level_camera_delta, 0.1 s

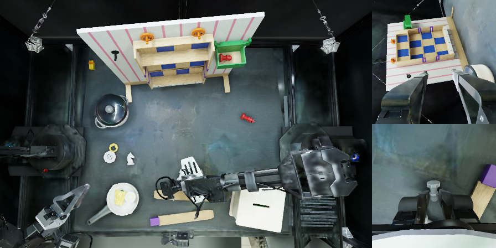R 49 834 -103, 10 100 2, 29 0 -96, 14. L -288 657 -119, 77 13 62, -12 99 -6, 30. Camera 855, 1 99 11, 100 -1 0

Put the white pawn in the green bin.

R503460512503508506486 L500500500500500500499
